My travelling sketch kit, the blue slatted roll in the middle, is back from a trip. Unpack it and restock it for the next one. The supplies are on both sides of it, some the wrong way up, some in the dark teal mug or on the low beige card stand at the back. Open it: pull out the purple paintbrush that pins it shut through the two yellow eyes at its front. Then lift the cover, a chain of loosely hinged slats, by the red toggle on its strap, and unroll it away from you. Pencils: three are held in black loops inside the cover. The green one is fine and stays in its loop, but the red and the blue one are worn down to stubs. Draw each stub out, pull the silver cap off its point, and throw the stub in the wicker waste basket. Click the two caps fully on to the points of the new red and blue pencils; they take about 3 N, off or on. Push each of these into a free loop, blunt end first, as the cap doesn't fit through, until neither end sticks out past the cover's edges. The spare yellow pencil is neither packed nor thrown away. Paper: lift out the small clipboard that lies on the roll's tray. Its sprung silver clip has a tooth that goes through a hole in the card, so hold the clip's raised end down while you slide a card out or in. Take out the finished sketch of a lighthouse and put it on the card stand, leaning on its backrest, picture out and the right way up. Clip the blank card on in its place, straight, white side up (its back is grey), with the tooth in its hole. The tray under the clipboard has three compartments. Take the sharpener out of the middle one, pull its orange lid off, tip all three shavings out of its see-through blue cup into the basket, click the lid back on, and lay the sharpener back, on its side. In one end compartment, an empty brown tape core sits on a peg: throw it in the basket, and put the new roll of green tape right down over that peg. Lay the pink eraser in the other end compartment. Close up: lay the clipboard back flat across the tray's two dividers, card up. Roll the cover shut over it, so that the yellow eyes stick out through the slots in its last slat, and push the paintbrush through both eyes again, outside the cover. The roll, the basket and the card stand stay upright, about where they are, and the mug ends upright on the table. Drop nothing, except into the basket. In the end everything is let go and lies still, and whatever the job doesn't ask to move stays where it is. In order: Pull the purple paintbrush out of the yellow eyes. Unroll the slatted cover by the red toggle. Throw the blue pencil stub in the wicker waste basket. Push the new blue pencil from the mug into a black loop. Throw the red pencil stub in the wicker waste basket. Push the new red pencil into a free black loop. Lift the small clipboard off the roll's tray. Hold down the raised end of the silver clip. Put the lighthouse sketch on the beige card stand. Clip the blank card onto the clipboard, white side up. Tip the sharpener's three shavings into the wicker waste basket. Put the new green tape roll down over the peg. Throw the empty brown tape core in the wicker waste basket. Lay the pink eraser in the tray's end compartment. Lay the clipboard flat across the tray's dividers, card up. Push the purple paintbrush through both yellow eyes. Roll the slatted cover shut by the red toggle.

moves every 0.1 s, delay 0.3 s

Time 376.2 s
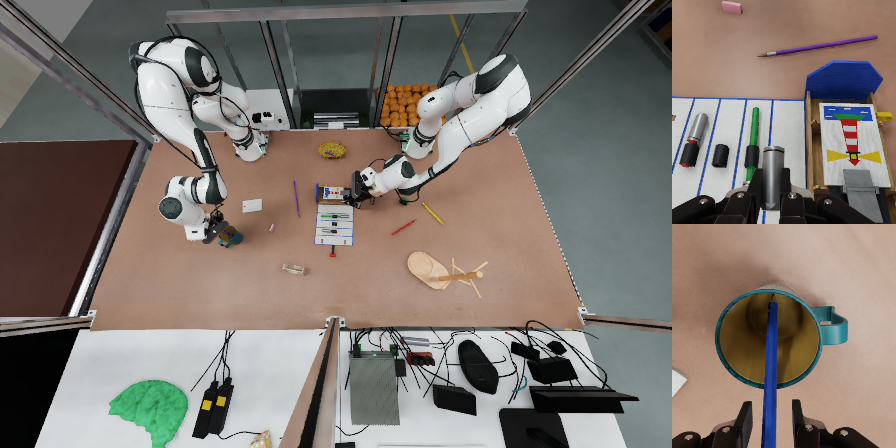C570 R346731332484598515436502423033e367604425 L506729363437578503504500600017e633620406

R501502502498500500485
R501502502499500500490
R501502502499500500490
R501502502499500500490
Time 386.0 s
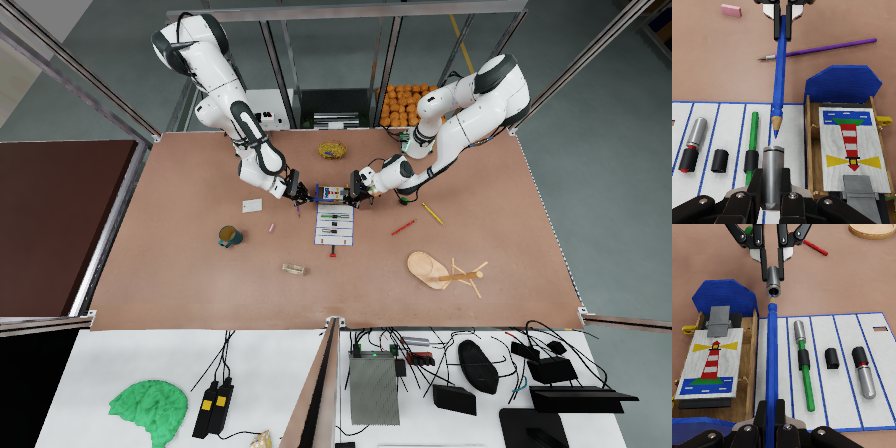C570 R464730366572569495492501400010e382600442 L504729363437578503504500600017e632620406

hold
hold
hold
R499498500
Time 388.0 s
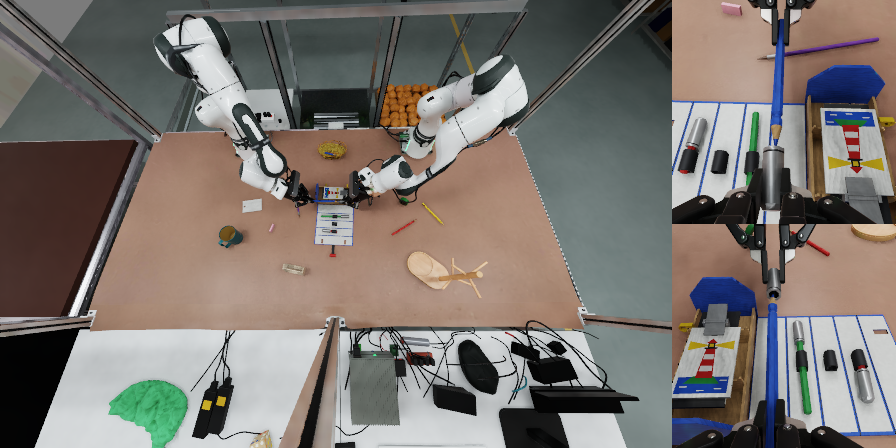C570 R465731365572569496494500400010e383600441 L504730363437578503504500600017e631620405

R497498501501502504490
R497498501501502504490
R498498501501502503490
R499497501
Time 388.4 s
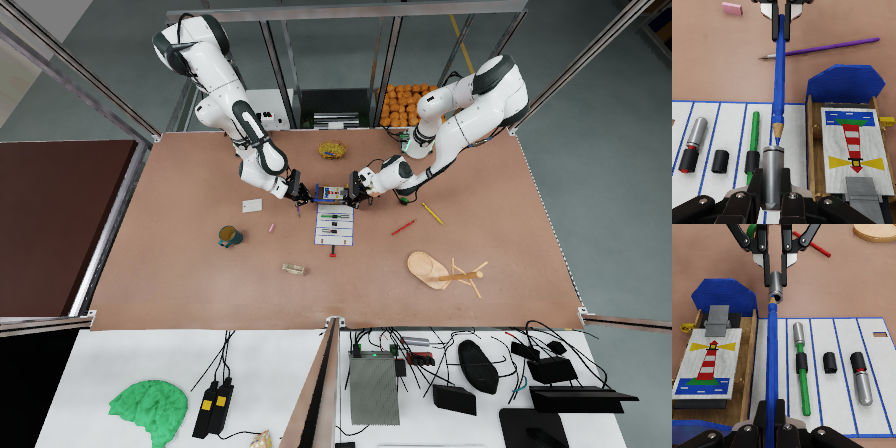C570 R465729365571570496495499400010e382600442 L504730363437578502504500600017e631620405

R500498502
R499499502
R499501502
R498502502
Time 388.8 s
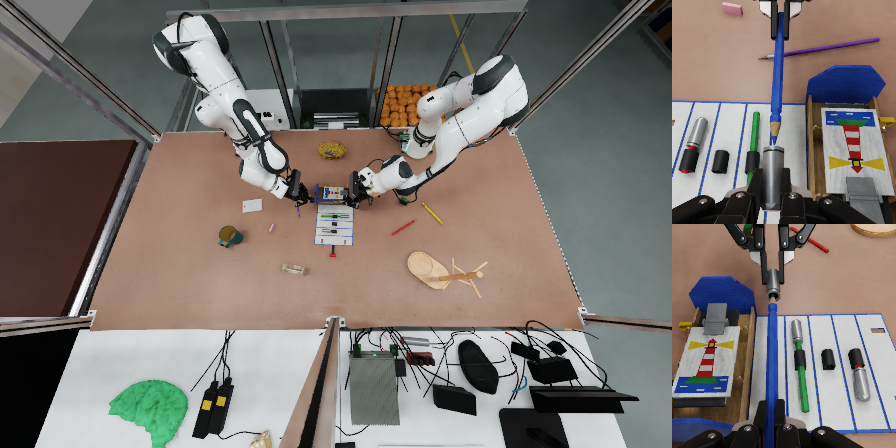C570 R465729364569572495493500400010e382600442 L504730363437578502504500600017e631620405

R498502501
R498502501
R500502500 L498500500
R503502499 L496500500
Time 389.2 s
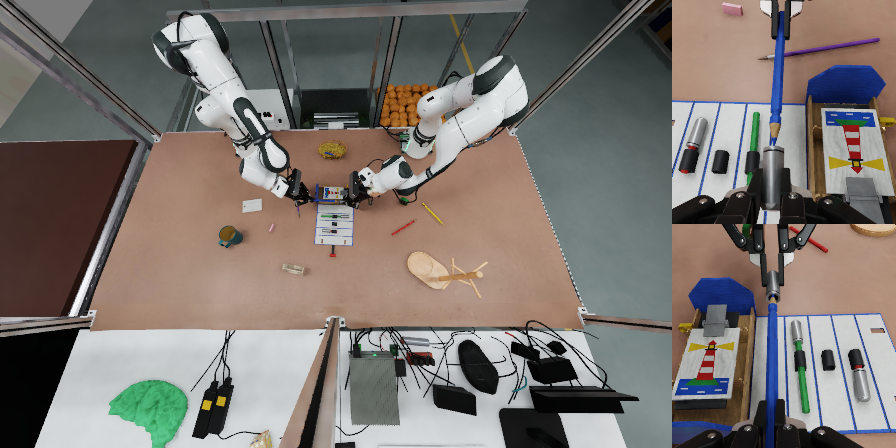C570 R465728365569572495493500400010e382599443 L503730363437577503504500600017e631620405

R505503499 L494500499
R506504498 L493501498
R508504497 L491501498
R511503497 L488500499
R514503497 L486500499
R517503497 L484500499
R517503496 L485500498
R517503494 L487501496
R518503493 L488501495
R520503492 L489501495
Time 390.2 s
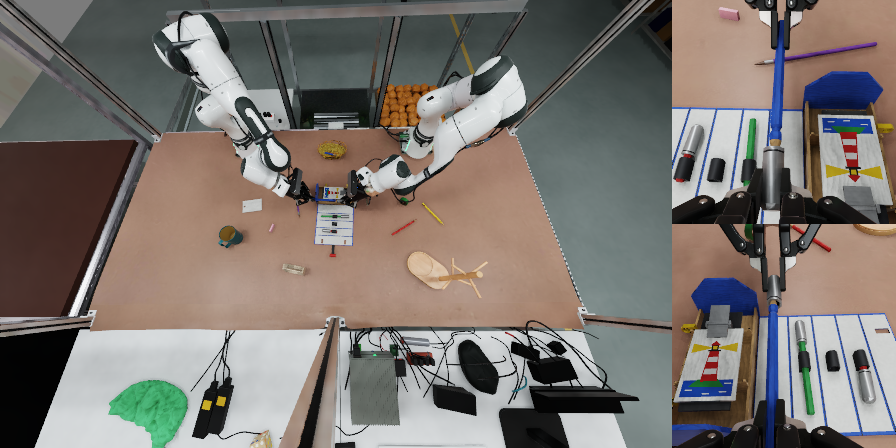C570 R466729366569572495493500400010e383600443 L500729364437577503505500600017e629620405

R518503492 L491501494
R517504492 L493501494
R517504492 L493501495
R517503492 L493500495
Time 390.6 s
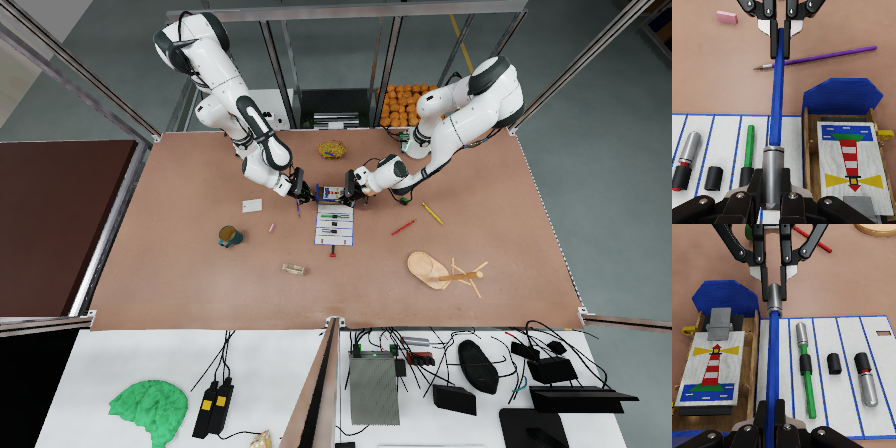C570 R467728366568573495493500400010e383600443 L499729364437577503505500600017e627620404

R517503493 L493500496
R517503493 L494500496
R516503494 L495500497
R513503496 L497499499
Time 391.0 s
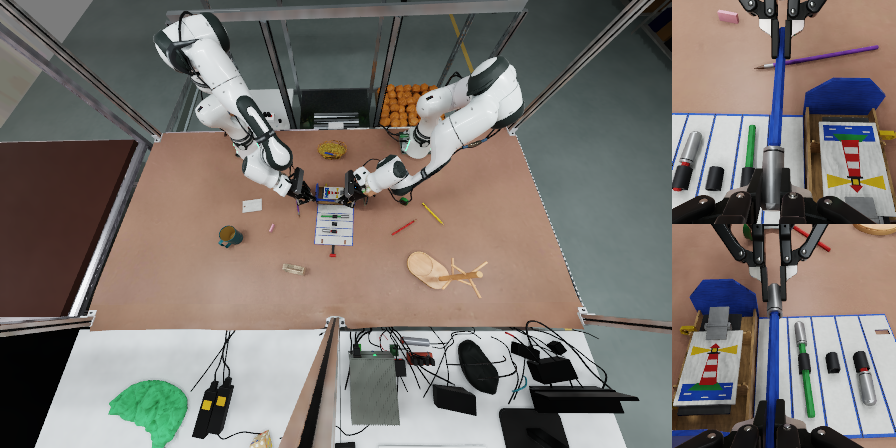C570 R467728366568573495492500400010e383600443 L498730364437577503504500600017e627620404

R512501497 L496497501
R511500499 L495496502
R510499500 L494495502
R509498500 L493494503
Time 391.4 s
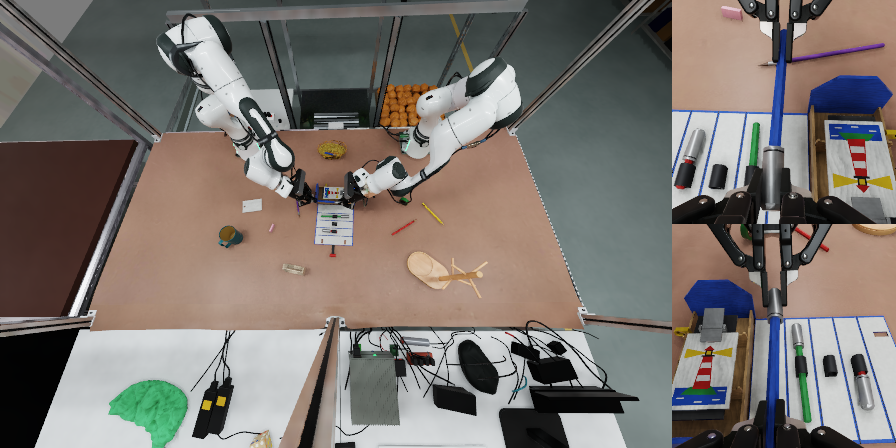C570 R469729365568573494493499400010e385601442 L498731362437578502504500600017e626621404

R509498500 L493494503
R509498500 L493494503
R509498500 L493494503
R509498500 L493494503
R509498500 L493494503
R509498500 L493494503
R509498500 L493494503
R509498500 L493494503
R509500499500498496490 L492496502
R510502498500497494490 L491497502
R510504498500497493490 L490499501
R509505497500496491490 L490499500500500500490
R509503497499496492490 L490498500
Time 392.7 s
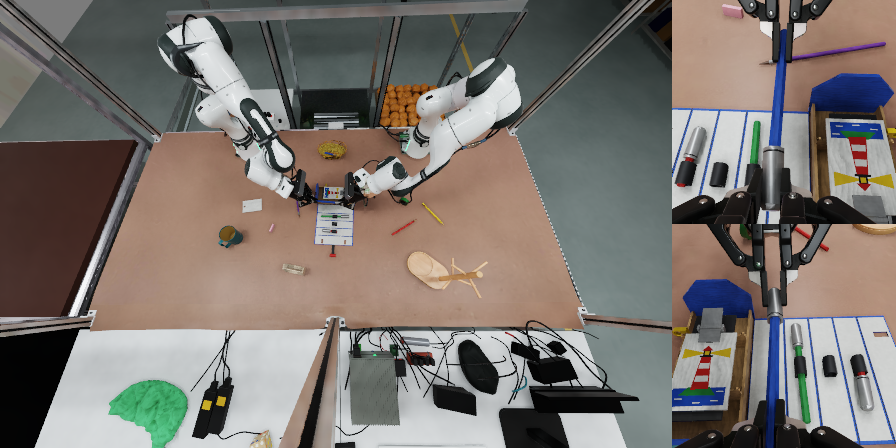C570 R469730364568573495493500400010e385601441 L499731362438578502503500600017e625621404

R508501497499497494490 L492497500
R507499498499497495490 L494496499
R508497499499498496490 L494495500
R508497499499498496490 L494495501
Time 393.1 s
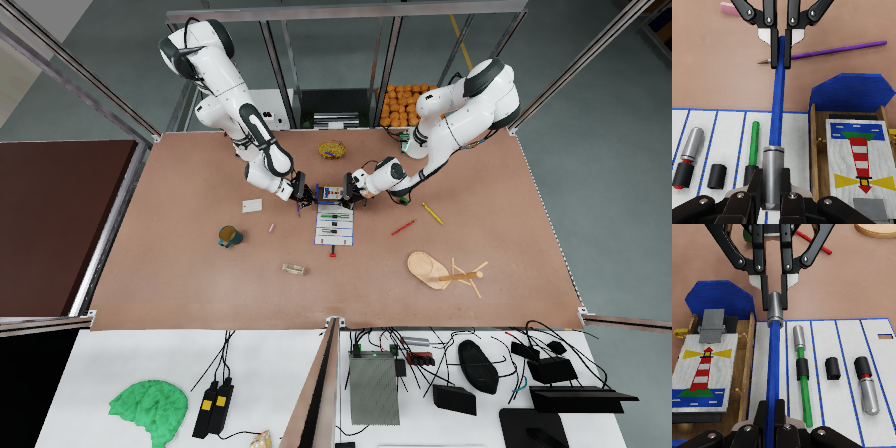C570 R469732364571571496494501400010e386602439 L498732362438579502503500600017e624621404

R508497499499498496490 L494495501
R508497500499498496490 L494495501
R508497500499498496490 L494495501
R508497500499498496490 L494495501
R508497500499498496490 L494495501
R508497500499498496490 L494495501
R508497500499498496490 L494495501
R508497500499498496490 L494495501
R508497500499498496490 L494495501
R508497500499498496490 L494495501
R503497500499498496490 L494495501
R499497500499498496490 L494495501
R499497500499498496524 L494495501
R499497500499498496524 L494495502
R500497501499498496524 L495496502
R497498500498498497513 L498498502
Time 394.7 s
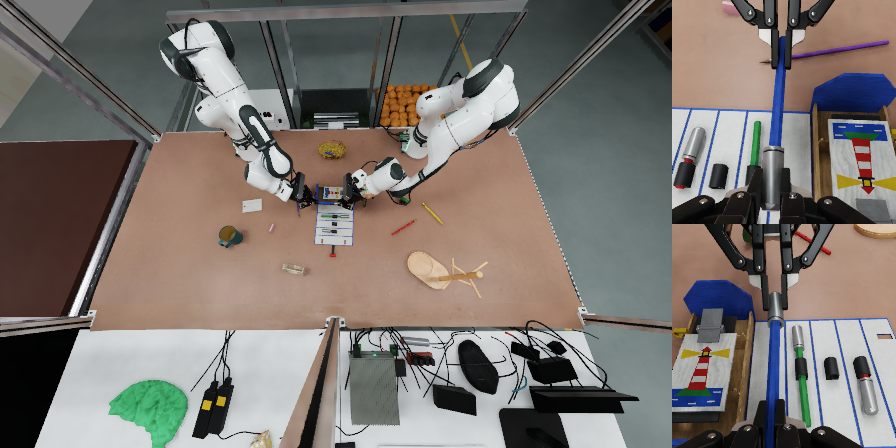C570 R469732364571570496494501400010e386602439 L498732362438579502503500600017e624621404

R494500498498499498500 L506503500
R493501498 L510505498
R492501498 L510505498
R492502499 L509504499
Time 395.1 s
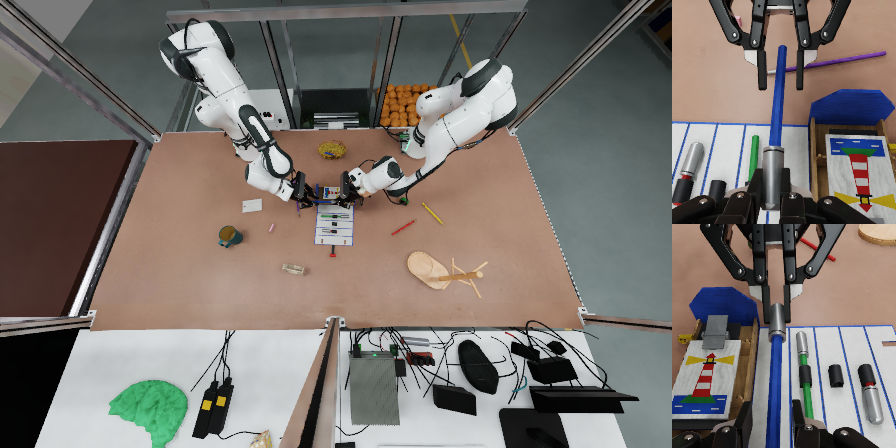C570 R471731364573569498496501400034e386602439 L494730363437578502504500600017e623621403

R493502501 L507504501
R496502503 L505503504
R498501503 L503502504
R500500503 L502500503
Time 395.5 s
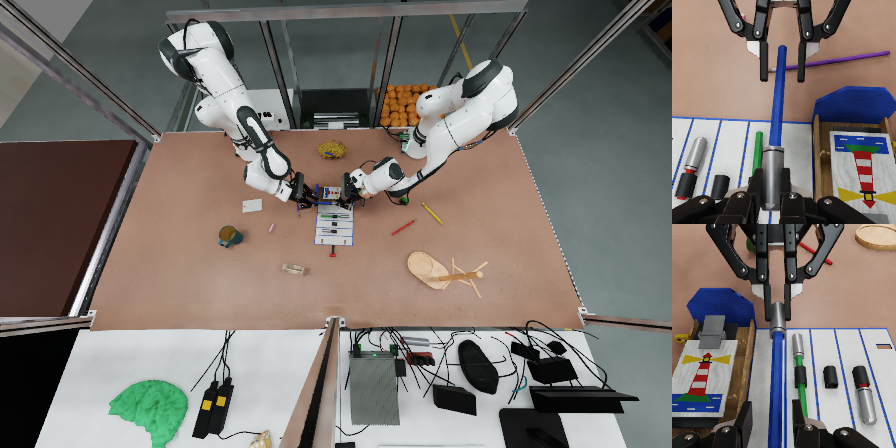C570 R470731363574568497496500400034e386602438 L495731361437578502502499600017e623622403

R501499502
R501499501
R501499501
R501499501
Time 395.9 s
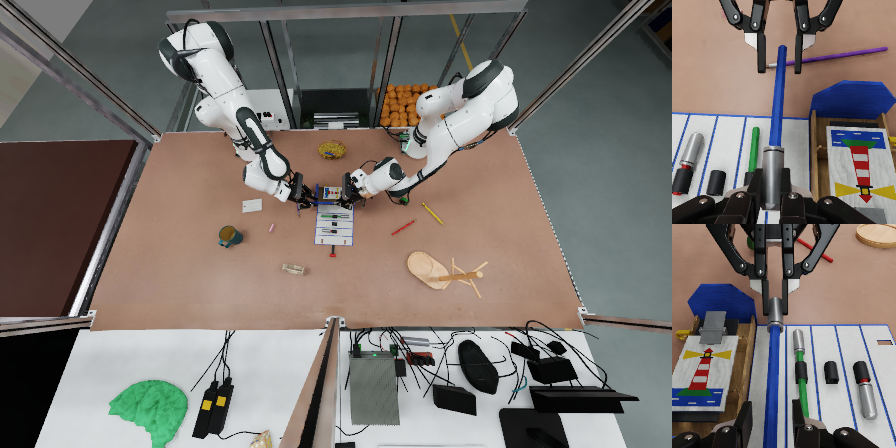C570 R469732363573568497496500400034e386602438 L496731362437578502503499600017e624622403

hold
R490489501
R480479500
R477472488500501504500 L506507496501502497490
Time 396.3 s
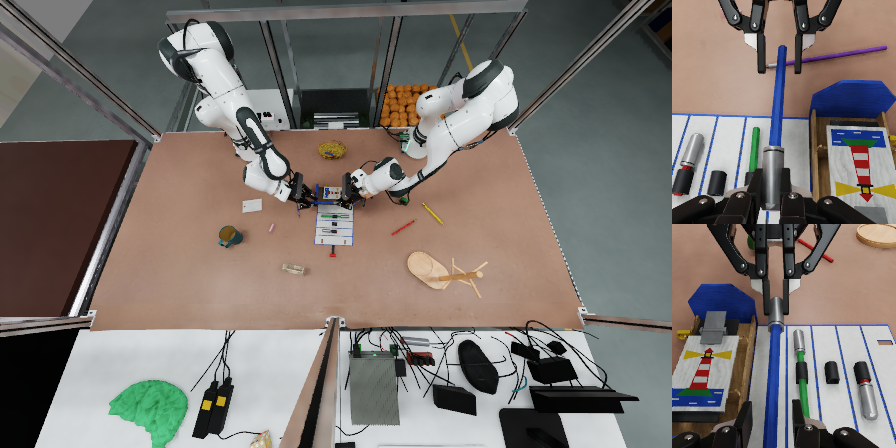C570 R469732364573568497496500400034e385602439 L496731362437578502503500600017e624622403

R476466477501501509500 L511514491503503494490
R481467473502502510500 L513518487504504492490
R489487470501503510500 L516521479505505490490
R495510468500503510500 L518524474506507488490
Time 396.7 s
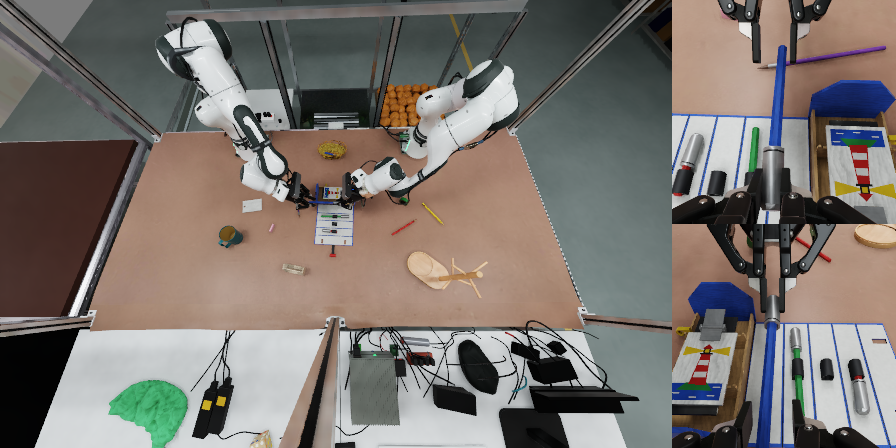C570 R465728361571570498497500400034e383601440 L497732363439579504505499600017e624622403

R497528468500503510500 L517525472506507488490
R498543466501503511500 L520518471506506492490
R500552464501503511500 L522511471505505497490
R501555463501503511500 L526506472505504500490
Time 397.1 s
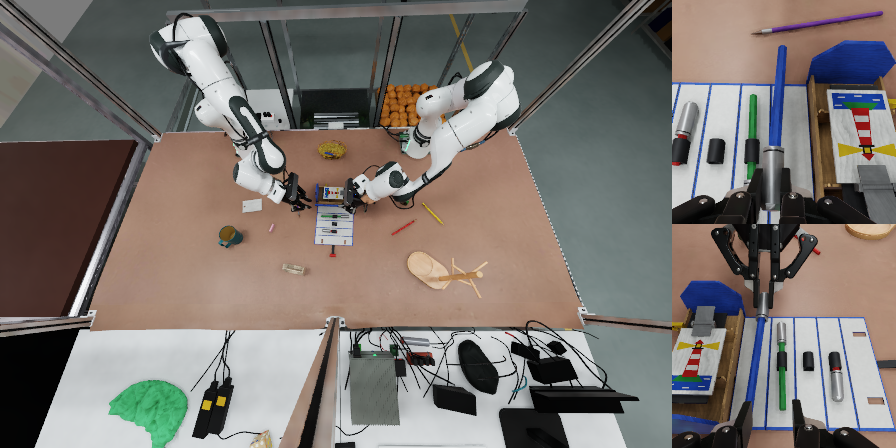C570 R462724356566575497496500400034e382601439 L505737358449585512510492599017e625622403

R502542469501502509500 L533504473505502504490
R502527475500502506500 L536503475505501506490
R502512480500502504500 L534501479504500508490
R501503484500502503500 L530511484502498511490
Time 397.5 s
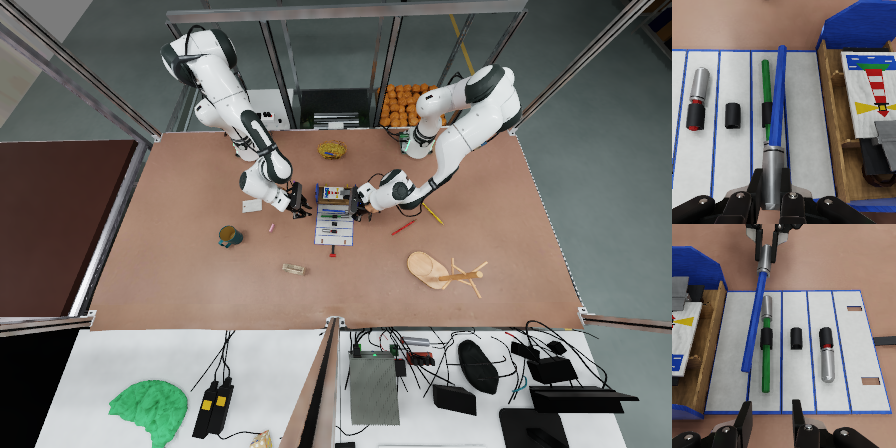C570 R462737350560580498496500400034e388606434 L515739351454587516514489598017e629624402

R501499486500502503500 L526521489499496514490
R500500488500502503500 L521528493497495515490
R500501490 L511524498498496513490
R500504494 L507523499498496511490
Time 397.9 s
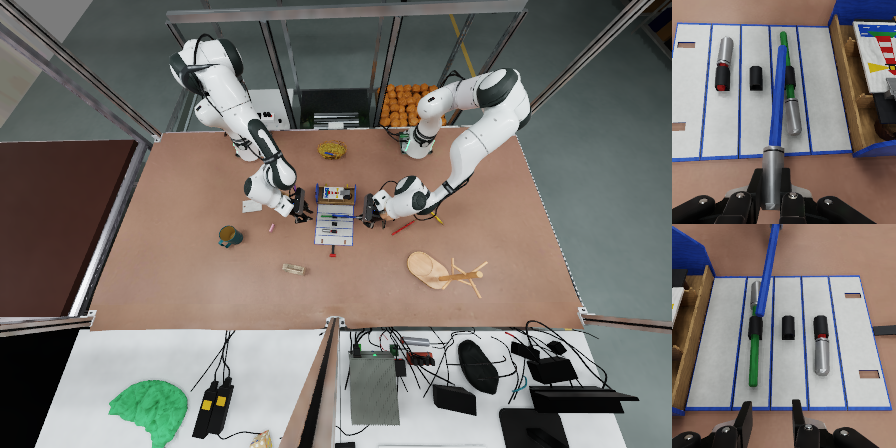C570 R462740348559581498496500400034e391609430 L528740343448584515513490599017e639627401

R500505497 L504520497498497510490
R500505499 L503518496497497508490
R500503499 L504518496497497507490
L504518496497497506490
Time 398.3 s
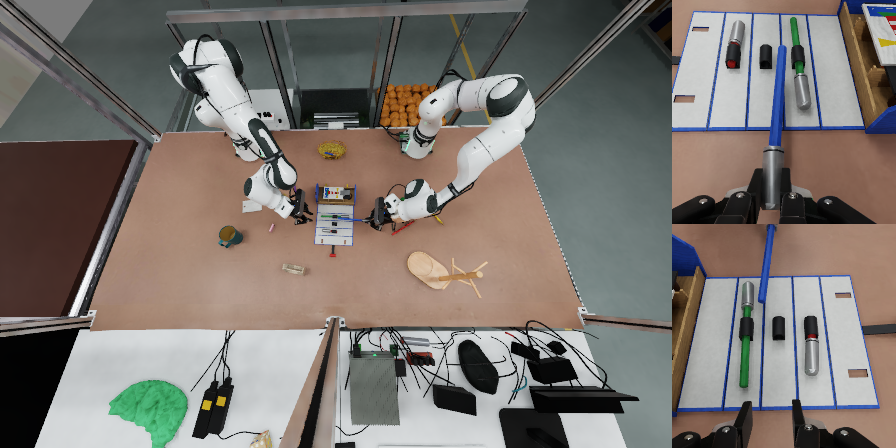C570 R462740345557582497494500400034e392609430 L534747342439579511510494599017e648633400

L503517497498498505490
R500498501 L502516498498499505490
R500498501 L502515498498499504490
R500498501 L502515498498499504490
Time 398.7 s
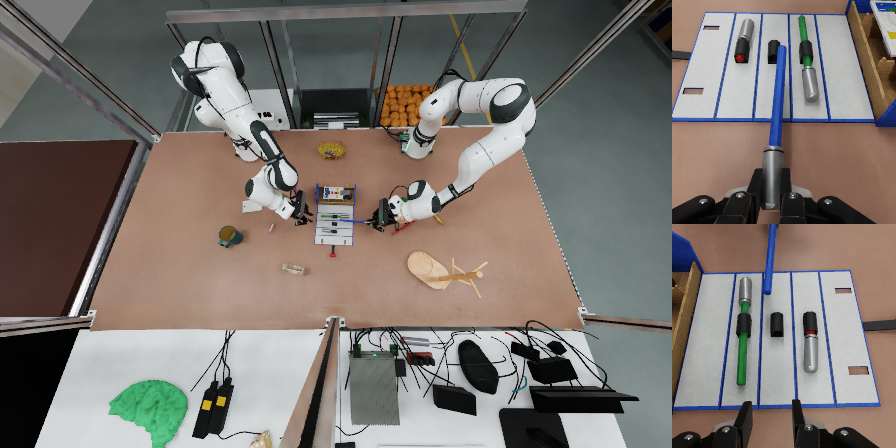C570 R462741345557582497494500400034e392610429 L537750341435576507508497600017e653637400

R500498501 L502515499498498504490
R500498501 L500513500499499503490
R500498501 L498511501499499503490
R500498501 L496509501
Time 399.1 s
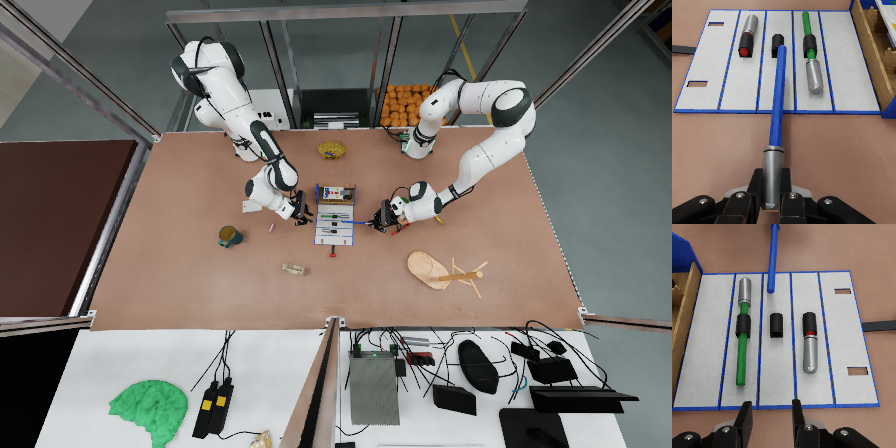C570 R462741345557582497494500400034e392610429 L538752340433574505507499600017e655640400

R500498501 L496508500
R500498501 L496508501
R500498501 L496508501
R500498501 L497507501
